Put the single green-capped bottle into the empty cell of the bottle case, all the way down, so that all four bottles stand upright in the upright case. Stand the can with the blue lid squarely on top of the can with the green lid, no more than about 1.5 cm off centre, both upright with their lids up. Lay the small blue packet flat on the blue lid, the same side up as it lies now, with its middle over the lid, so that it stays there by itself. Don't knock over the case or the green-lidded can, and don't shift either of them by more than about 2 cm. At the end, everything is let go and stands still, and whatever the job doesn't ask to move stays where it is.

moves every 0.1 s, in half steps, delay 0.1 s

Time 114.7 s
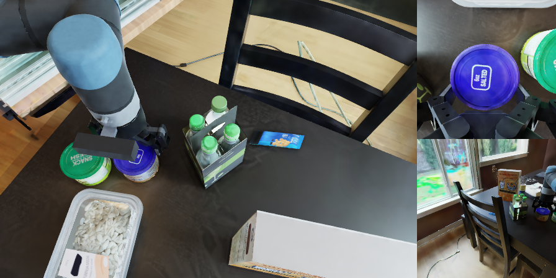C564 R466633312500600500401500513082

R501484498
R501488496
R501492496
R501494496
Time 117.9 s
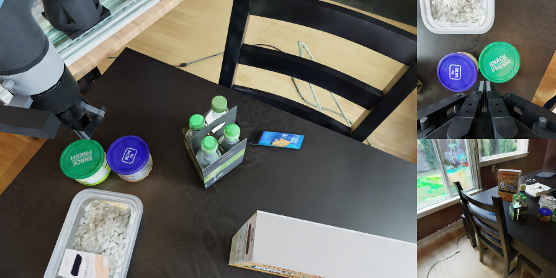C564 R447610310500600499401500514001

R511506506489504502540
R525516513471510505540
R538524519455516508540
R560534529434524514540
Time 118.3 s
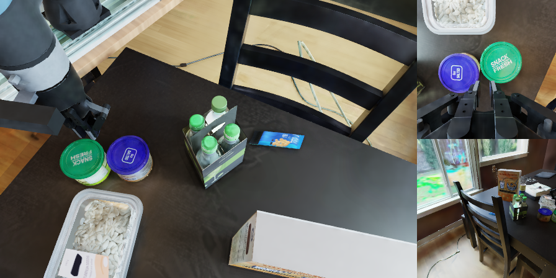C564 R448611310499600494401500515022

R576542536418530519540
R591548543408534524540
R600552549400536527540
R585550541404534529532
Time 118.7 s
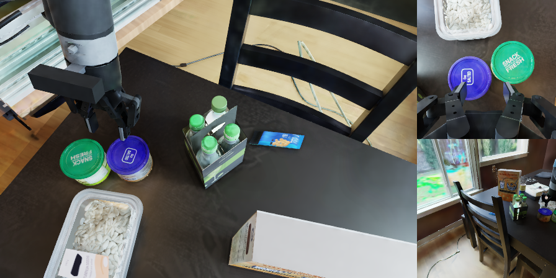C564 R457616313489593464404498526060

R569546534410532529517
R545536524428526524505
R525530515444520521500
R512520508464514513500
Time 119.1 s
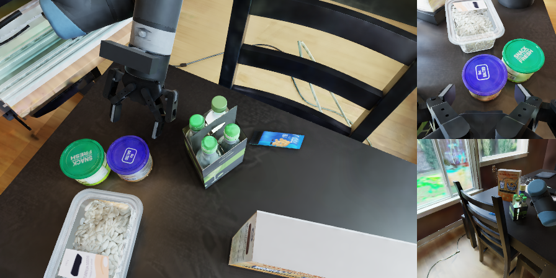C564 R466621317472571436408499539085

R505514504480508510500
R501508503490504505500
R499506502
R500504500
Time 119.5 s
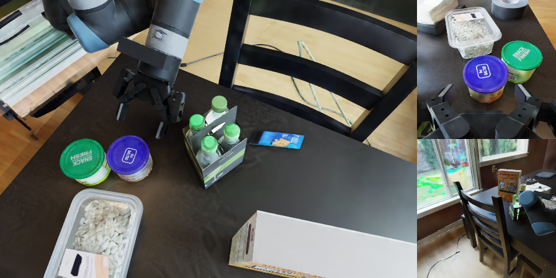C564 R467623317466562429410500543085

R498504499
hold
hold
hold
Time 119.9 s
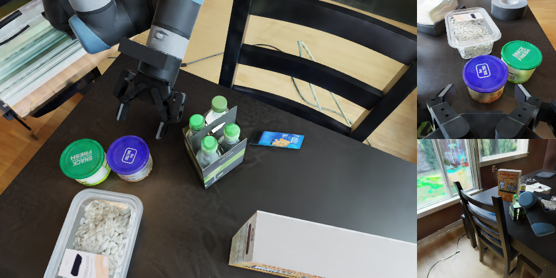C564 R467623317465562429410500544085

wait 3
R496514492
R492528485
R486544472
R481556462
R479556457
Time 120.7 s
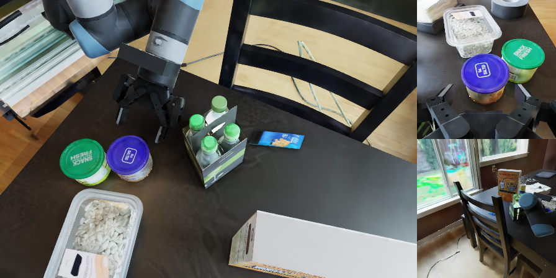C564 R466626316465562429410500544085

R479550457
R478544459
R480540459
R481536462
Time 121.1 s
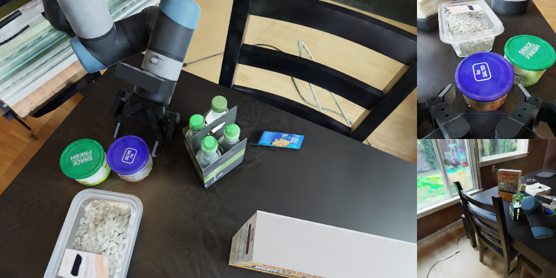C564 R464632311465562429410500544085

R482532465
R487524475
R491516482
R495508490
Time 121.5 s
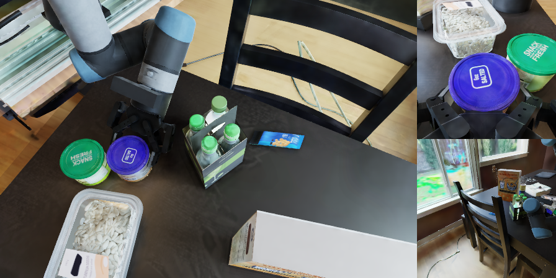C564 R462636306465562429410500544085

R497504495
hold
hold
hold
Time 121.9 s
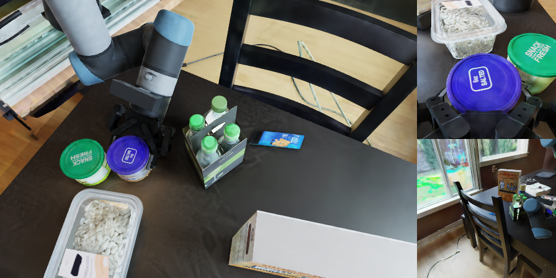C564 R461637306465562429410500544085

hold
R502500501500500500460
R502500501500500500460
R502500501500500500460
R500500500
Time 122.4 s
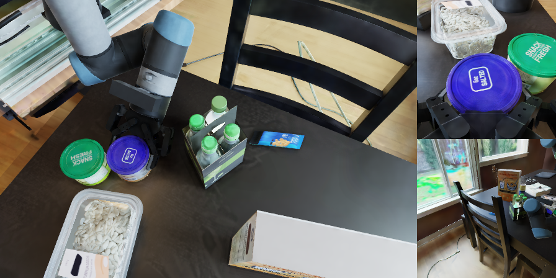C564 R461637305465562429410500544081

R501484503500500500460
R502468501500500500460
R506436502500500500460
R508408503
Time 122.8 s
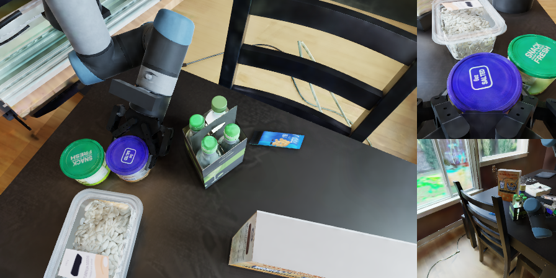C564 R461635305465562429410500544078

R508386503
R504374501
R479388499
R454404497
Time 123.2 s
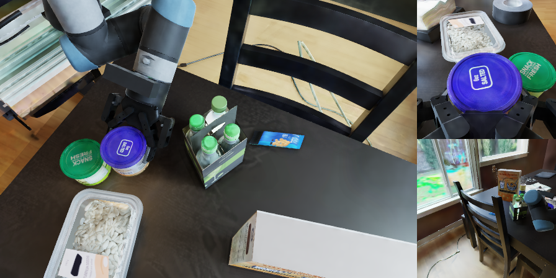C564 R462624305465562429410500544078

R422434495
R397460493
R381480489
R373492489
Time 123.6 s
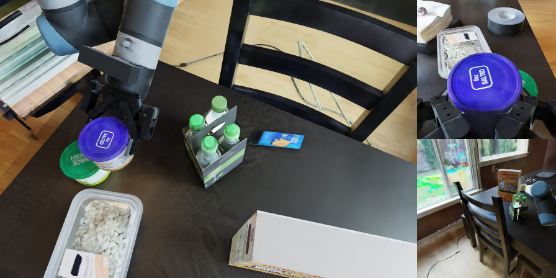C564 R454615305465562429410500544078

R393510491
R413526494
R444534496
R466540499
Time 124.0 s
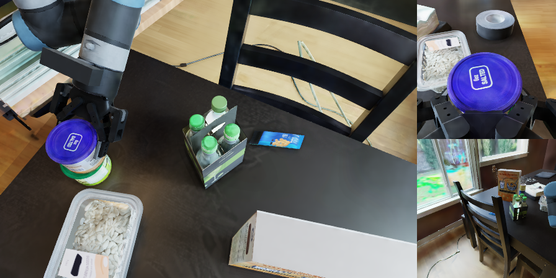C564 R441616303466562429410500544078

R481532500
R489522501
R494512500
R497506501
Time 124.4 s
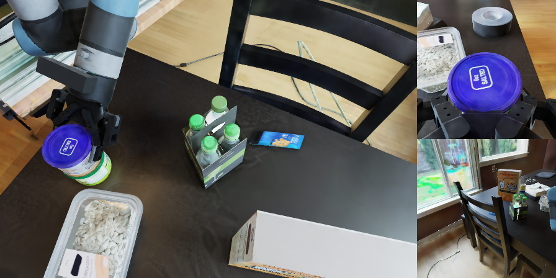C564 R438620303466562429410500544078

hold
hold
hold
hold
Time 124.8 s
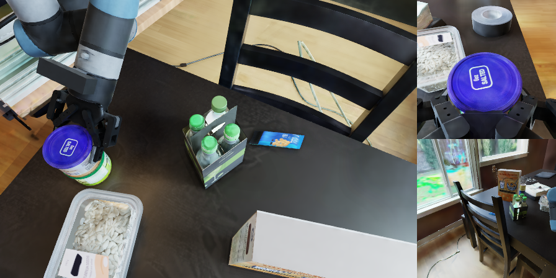C564 R438620303466562429410500544078

hold
R500498500500500500514
R500498500500500500507
R500498500500500500507
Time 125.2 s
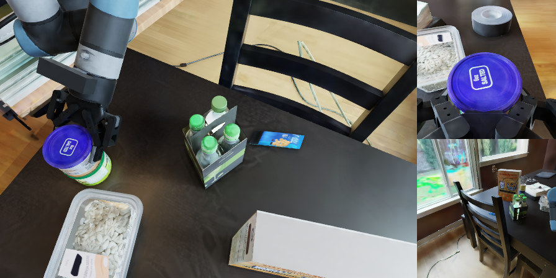C564 R438621303466562429410500544078

R500498500500500500507
R505488510500500500506
R510480520
R517468537
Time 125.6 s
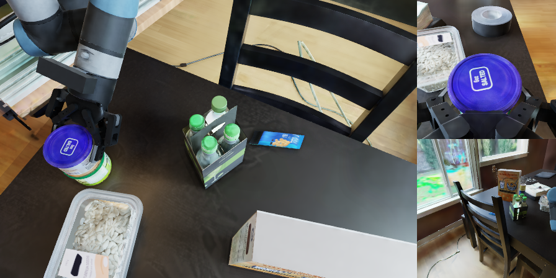C564 R438620303465562429410500544085

R525456551
R541440571505508497500
R557424587508514494500
R590416590516524491500
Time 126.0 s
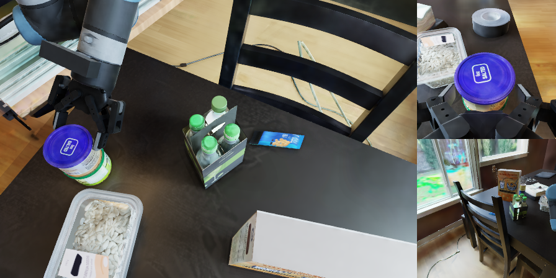C564 R441615309465562430410500544085

R581430574513522492500
R605426569516528489500
R632426559519532487500
R662426551522538484500
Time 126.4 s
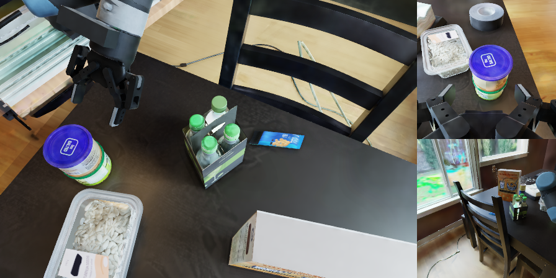C564 R451607318461568438415500553085

R687428540523542482500
R702432533523546481500
R714442524525548477500
R719454519525552475500
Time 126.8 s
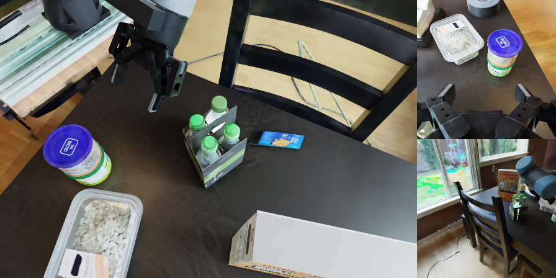C564 R472599322458577452425500566085

R721478516527556469500
R724496512529560465500
R721526509528566461500
R719548507527570456500
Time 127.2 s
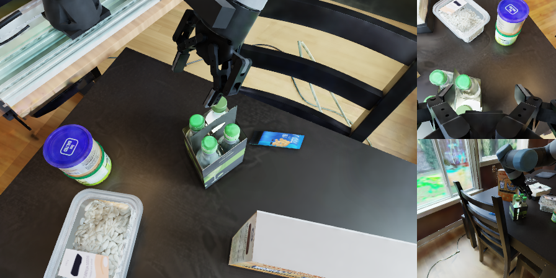C564 R498595324459586470442501581085

R710580503523576451500
R700604500522580446500
R684630499517580444500
R670650496513578443500
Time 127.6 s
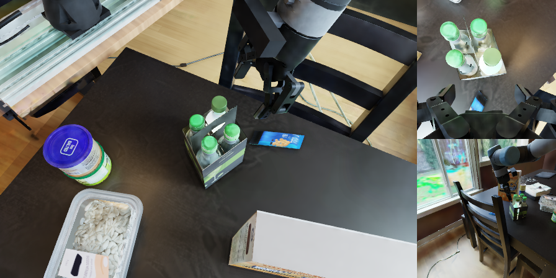C564 R523603324472595490469501595085

R637658496508568450500
R608660494505558455500
R571636497503544467500
R543614498501530477500
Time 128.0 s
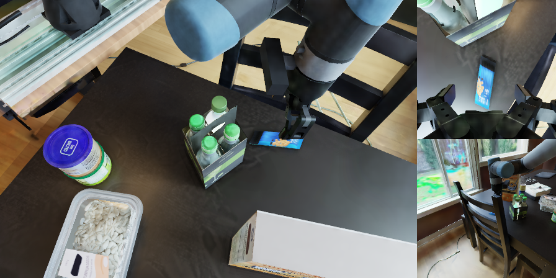C564 R541621324492600499498501600085

R523578499501520485500
R511550499501512492500
R506530502501506496500
R502518501
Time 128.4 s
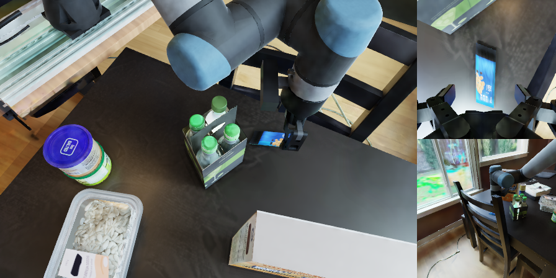C564 R545631324499600500508500600085

R502512501
R500510500
R500506500
hold
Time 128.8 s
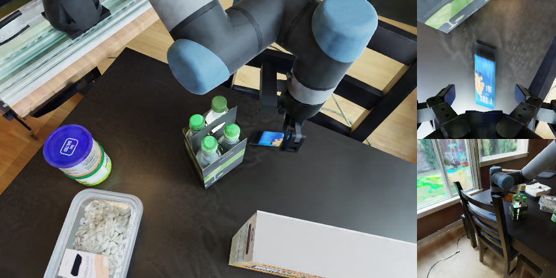C564 R545633324500600500509500600085

hold
hold
hold
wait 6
R500508500500500500465
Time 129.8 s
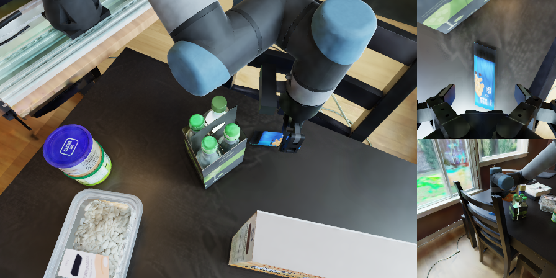C564 R545633324500600501509499600085

R500520500500500500465
R500534500500500500465
R500548500
R499552502500500500480
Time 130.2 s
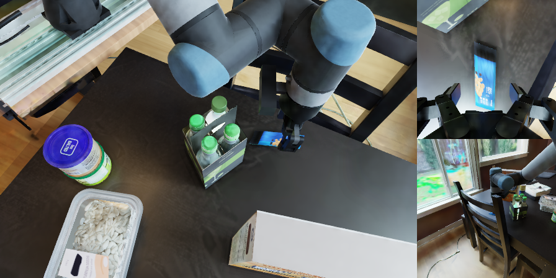C564 R545634324500600500509500600063

R499552502500500500495
R499542502
R499530504
R499520504
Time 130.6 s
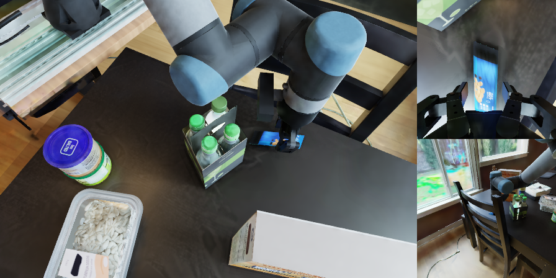C564 R545639323500600500509500600050

R497514503
R497512503
R497510503
R499508504
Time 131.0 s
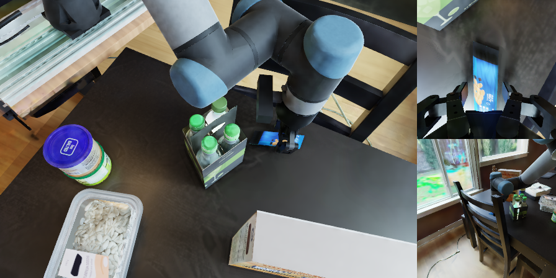C564 R545641323500600500509500600050

R499506502
R499504502
hold
hold
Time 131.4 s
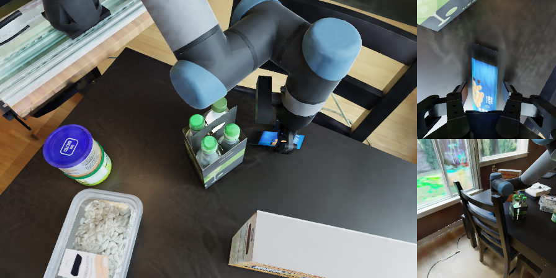C564 R545642324500600500509500600050

hold
hold
R500498500500500500460
R500498500500500500460
R500496500500500500460
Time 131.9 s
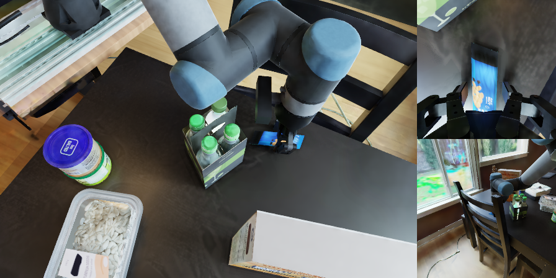C564 R545642324500600500509500600050

hold
R500496500500500500464
R500496500500500500466
R500480500500500500466
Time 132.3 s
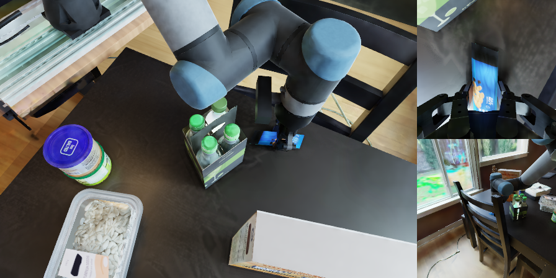C564 R545642324500600501509499600034

R503464499500500500466
R501420498
R501380496
R495336496
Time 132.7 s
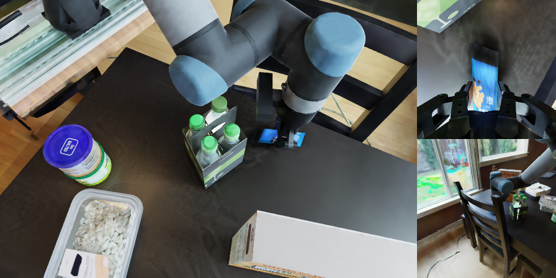C564 R545638324499600501509499600034

R487306494
R472288490
R456280487
R426292481
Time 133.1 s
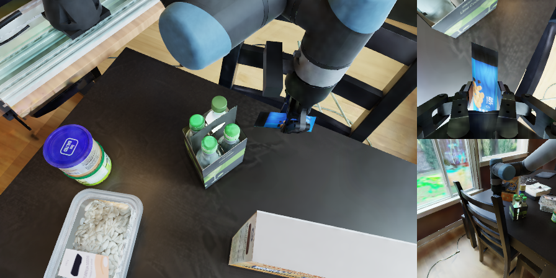C564 R543617324499600501509499600034

R403308476
R369352468
R341392463
R316440459
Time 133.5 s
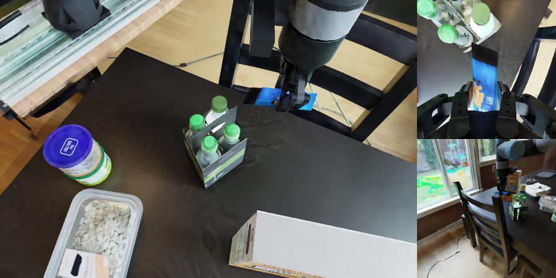C564 R533594321499600501509499600034

R297474457
R285500457
R278514457
R276522458
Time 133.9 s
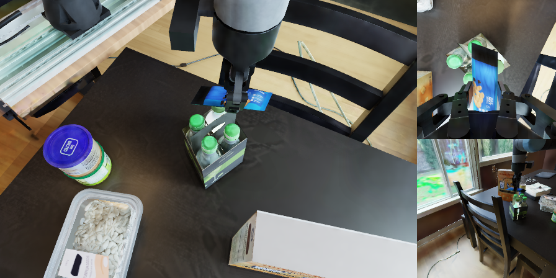C564 R510589316499600501509499600034

R275526460
R274530462
R274532464
R273536465
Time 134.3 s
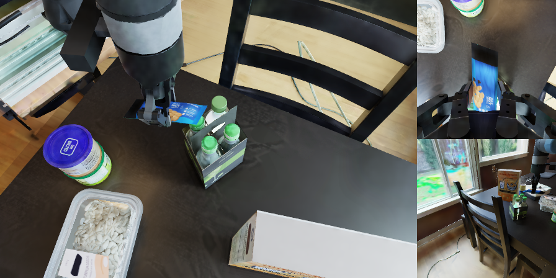C564 R483592311499600501509499600034

R272538467
R284546469
R296552471
R343564478
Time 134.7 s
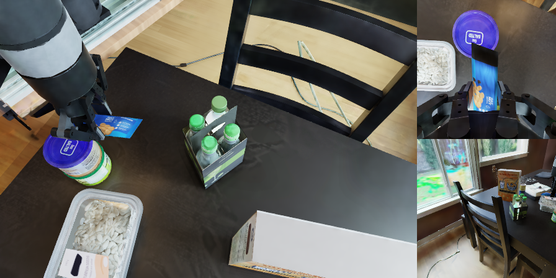C564 R456597307500600501509499600034

R387572485
R429568491
R461562495
R480546497
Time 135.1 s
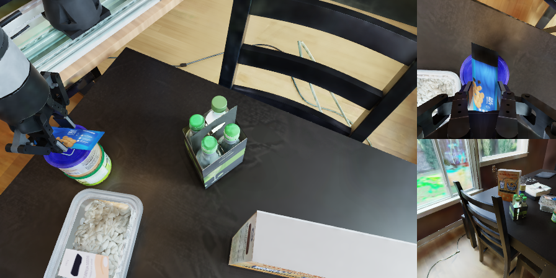C564 R441605305500600501509499600034

R490530499
R494518498
R496512499
R496508499
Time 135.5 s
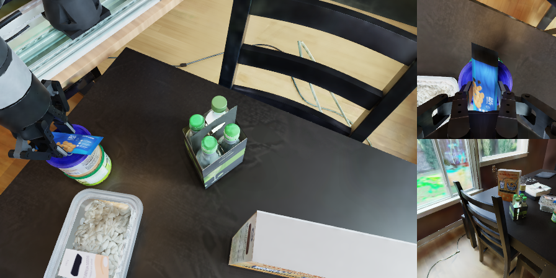C564 R439609305500600500509500600034

R496506499
R496504499
hold
hold
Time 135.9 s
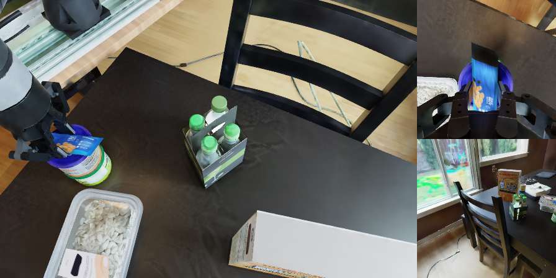C564 R439609304500600501509500600034

hold
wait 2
R502498501500500500525
R502498501500500500525
R502482501500500500525
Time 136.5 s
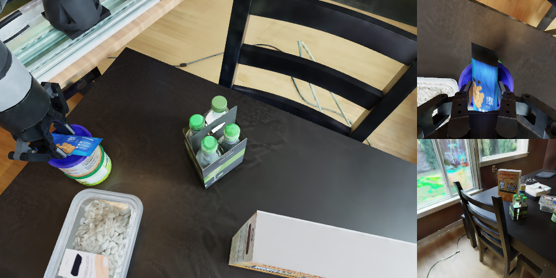C564 R438610304500600501509499600034

R502468501500500500525
R502428501500500500520
R501394498498500499505
R501390498
